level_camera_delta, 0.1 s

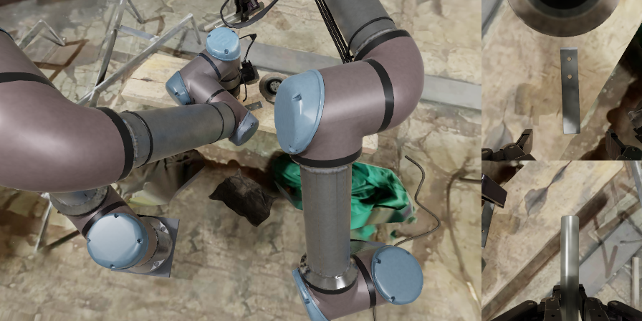R 15 710 691, 0 100 0, -53 0 85, 23. L -27 843 445, 0 100 1, 28 1 -96, 87. Camera 1030, 1 95 31, 100 -2 0

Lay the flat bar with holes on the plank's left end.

R500500500500500500477 L503511495498494501500
